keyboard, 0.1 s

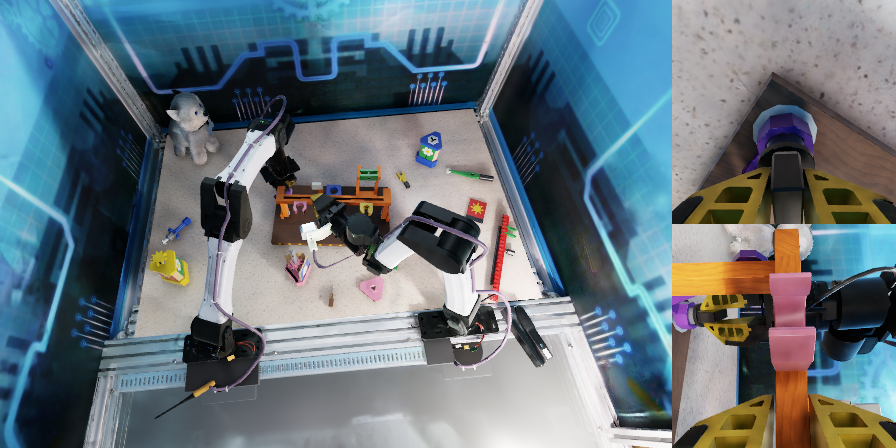R -74 835 511, -67 1 74, 0 -100 2, 14. L -176 923 619, 4 100 1, 85 -4 53, 13. Camera 982, -2 89 47, 100 2 0

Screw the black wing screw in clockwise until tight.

R> x14 L> f1 s1 e4 x3
